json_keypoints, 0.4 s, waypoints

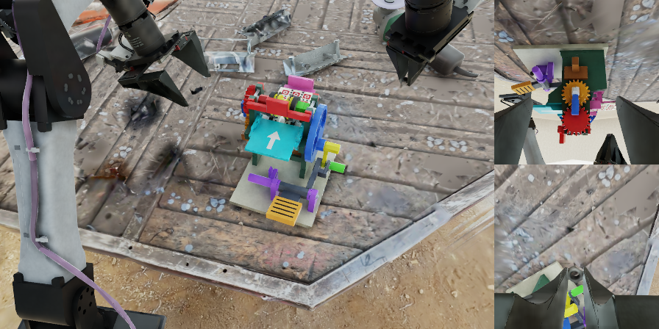R 421 -164 185, 31 -30 -90, -73 -69 -2, 15. L 408 212 152, -8 -33 -94, 97 -24 0, 85. Camera -82 1 558, 61 15 -78, 15 -99 -8
{"right": {"points": [383.9, -128.7, 293.0, 434.0, -152.5, 185.2, 408.7, -176.4, 184.4]}, "left": {"points": [417.6, 252.0, 265.2, 458.8, 199.1, 152.5, 356.6, 224.9, 152.4]}}

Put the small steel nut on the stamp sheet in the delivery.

{"right": {"points": [370.8, -62.2, 307.3, 424.8, -57.1, 199.7, 421.3, -76.7, 198.9]}, "left": {"points": [417.6, 252.0, 265.0, 459.0, 199.1, 152.4, 356.2, 224.9, 152.3]}}
